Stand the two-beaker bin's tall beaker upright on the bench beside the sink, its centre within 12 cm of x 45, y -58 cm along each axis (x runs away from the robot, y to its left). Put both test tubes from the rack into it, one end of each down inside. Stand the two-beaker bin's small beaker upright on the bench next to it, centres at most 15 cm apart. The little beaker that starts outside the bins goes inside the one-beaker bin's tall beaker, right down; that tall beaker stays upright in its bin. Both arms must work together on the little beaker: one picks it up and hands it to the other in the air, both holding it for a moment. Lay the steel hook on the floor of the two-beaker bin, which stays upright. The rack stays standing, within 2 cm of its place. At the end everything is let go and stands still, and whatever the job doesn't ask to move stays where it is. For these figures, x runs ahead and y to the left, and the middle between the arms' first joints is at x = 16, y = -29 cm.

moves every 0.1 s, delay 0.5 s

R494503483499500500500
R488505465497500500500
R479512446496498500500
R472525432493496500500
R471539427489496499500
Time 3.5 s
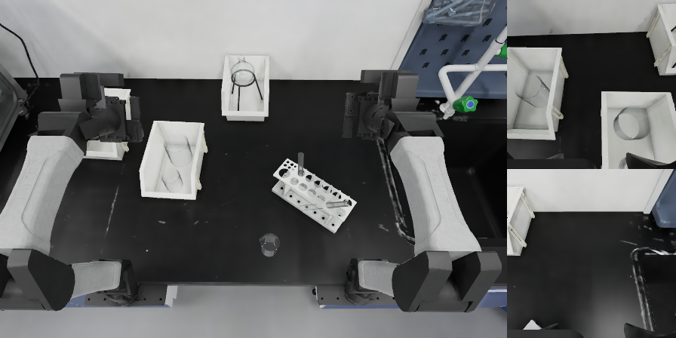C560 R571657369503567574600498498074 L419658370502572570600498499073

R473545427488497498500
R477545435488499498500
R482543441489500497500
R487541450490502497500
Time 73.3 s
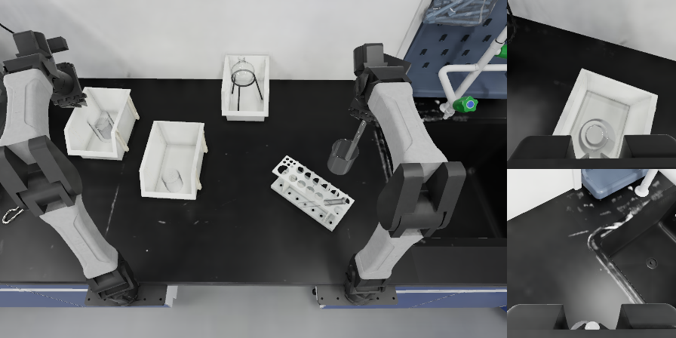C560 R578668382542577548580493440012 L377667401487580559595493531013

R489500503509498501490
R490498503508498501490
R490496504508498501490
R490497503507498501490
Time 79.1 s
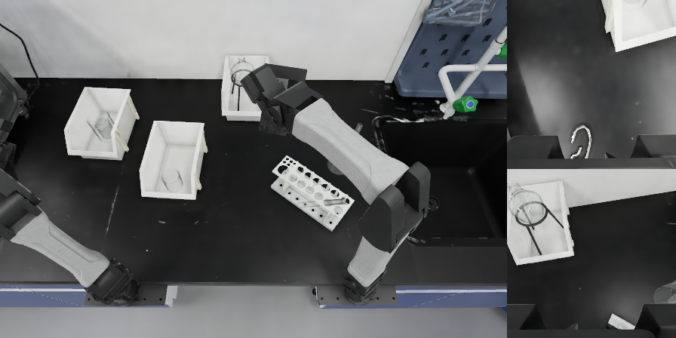C560 R516661372512571569598500482032 L338682346510594533595501469024

R412516477503477503500 L498501498
R413525474502477502500 L498501497
R421534471501478501500 L498501497
R426538470501478501500 L498501497
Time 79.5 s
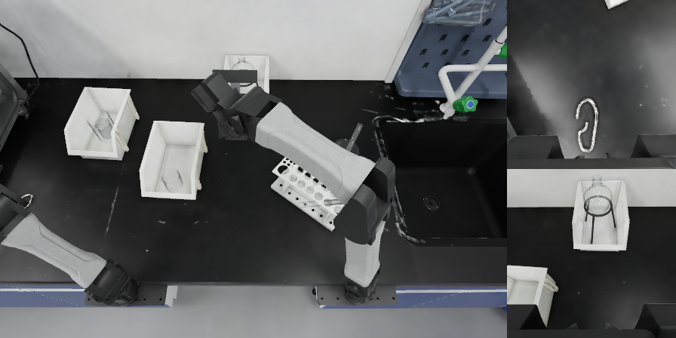C560 R489658367495569572600502505032 L331686337513595528590500457024

R439535473501481502500 L499502498
R447529477501484503500 L499501498
R466519487501490502500
R482515494500495500500
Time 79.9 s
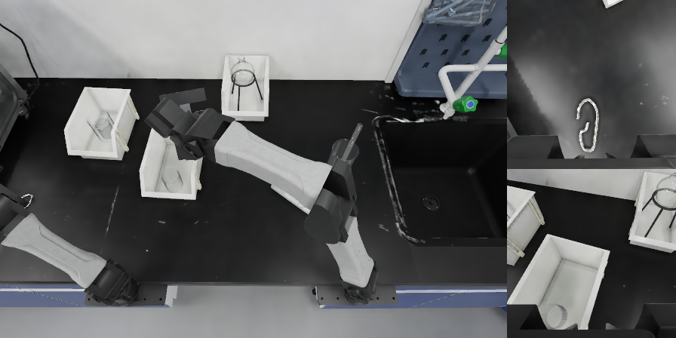C560 R464666358479569569596501529032 L331686337513595528589501455024

R491509501
R493504504
R493504504
R493504504
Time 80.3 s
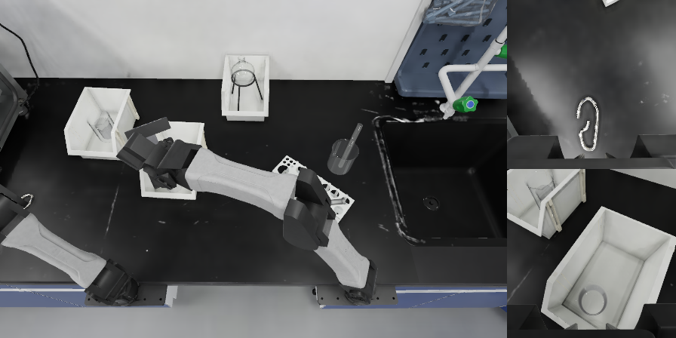C560 R447677349468570563589500546032 L330686336514595528589501454024

R493504504
R493504504
R493503504
R494498504
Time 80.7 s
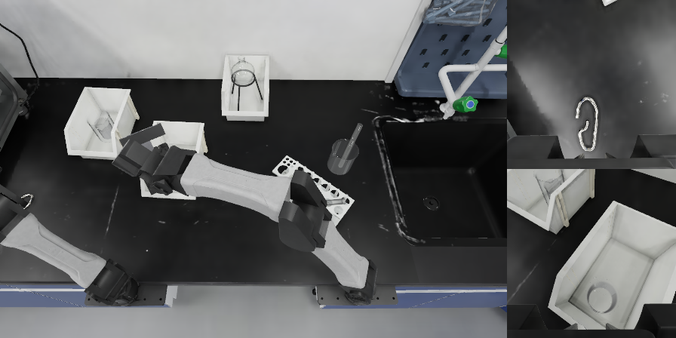C560 R446679347467571562588499548032 L330686336514595528589500454024

R495494503
R496492503501500503500
R498494502
R500497501
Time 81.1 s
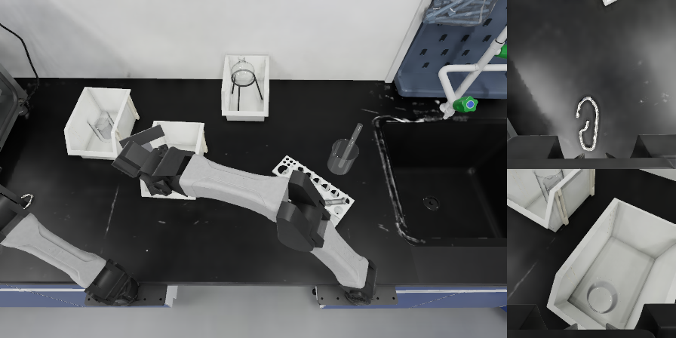C560 R445681347467571562587498548032 L330686336514595528589500454024

hold
hold
hold
hold
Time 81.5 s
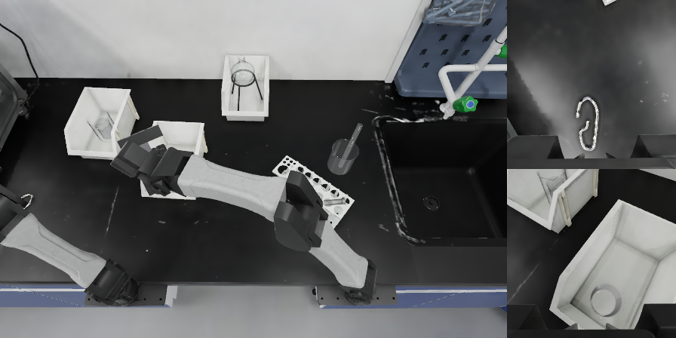C560 R444681348466571562587499549032 L330686336514595528589500454024

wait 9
R498509505
R495518511
R492527515
R492535518
R494539517500501497500
R496541514499501496500
R497537511499500496500
R497534510499500496500
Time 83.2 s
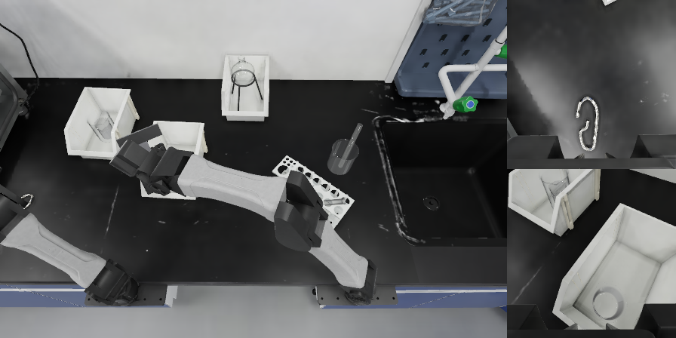C560 R442680348464569562587501549032 L330686336514595528589500454024

R499532510499500496500
R501529508499501496500
R501526508499501497500
R500526508499501497500
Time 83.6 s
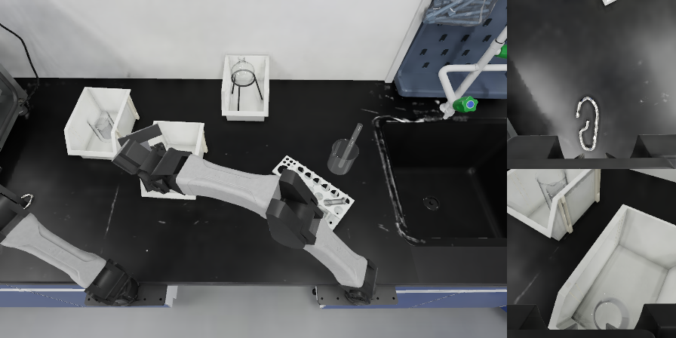C560 R440685352463568563587502549032 L330686336514595528589500454024

R500528508499501497500
R501531509499500496500
R501529508499500496500
R502525507499500496500
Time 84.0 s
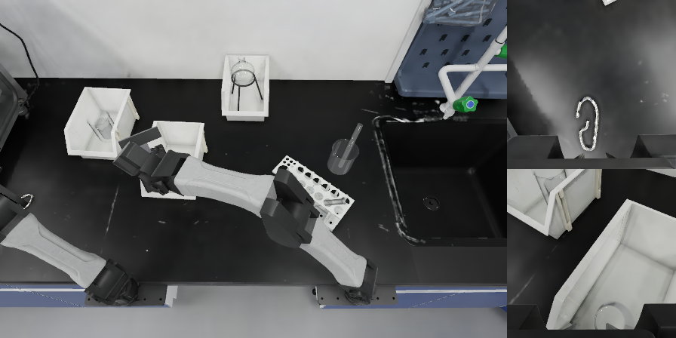C560 R439689353464569563587501549032 L330686336514595528589500454024

R503524505499501496500
R504523504498501496500
R504522504498501496500
R504522504499501496500
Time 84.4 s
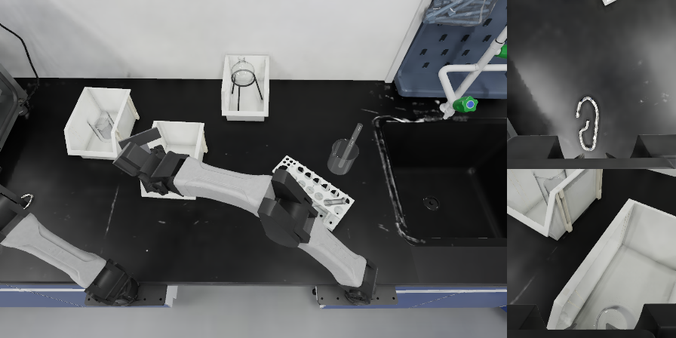C560 R438691355463568563587501549032 L330686336514595528589500454024

R503520503499501497500
R503513502
R502505501
hold
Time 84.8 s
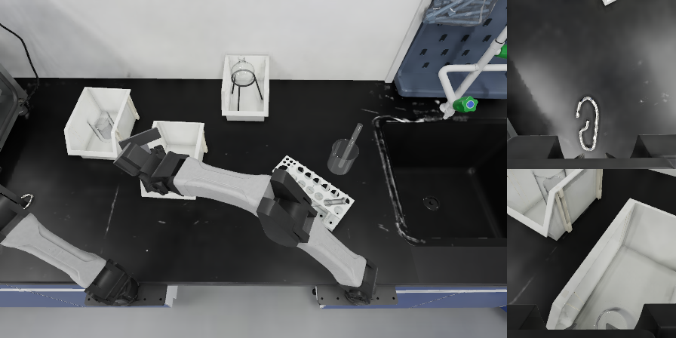C560 R438692355463568563587501549032 L330686336514595528589500454024

hold
hold
hold
hold
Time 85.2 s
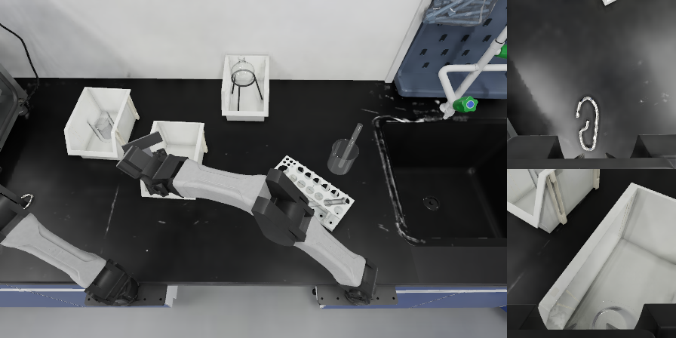C560 R439697356466570563587499549032 L330686336514595528589500454024

hold
hold
R501499500500500500468
R500499500500500500468
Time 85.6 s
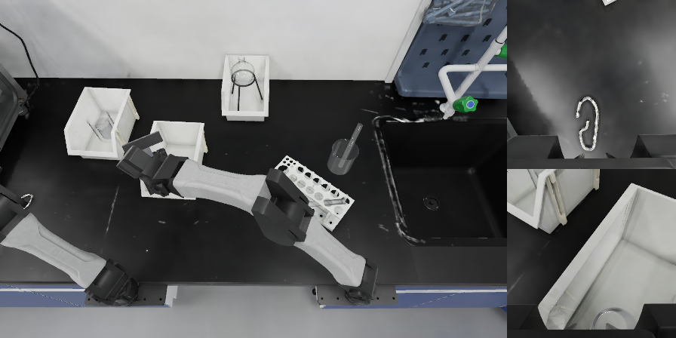C560 R438697356466570563587499549032 L330686336514595528589500454024

R500498500500500500482
R501498500500500499493
R501498500500500499493
R501498500500500500493
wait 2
